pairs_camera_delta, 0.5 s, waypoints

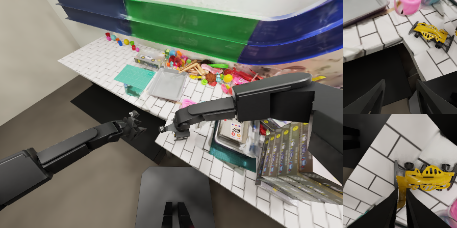R 46 104 588, -1 50 86, -16 -85 50, 12. L -157 66 579, 55 -4 83, 65 65 -39, 47. Base. Camera 645, 0 -50 -87

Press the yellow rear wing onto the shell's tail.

R: position x=+3 y=+8 z=+17 rotation rx=+0.1 ry=+0.8 rz=+0.1 grip=-12 | L: position x=+0 y=+0 z=+0 grip=+1 | base forward=+0 left=+0 turn_left=+0.0
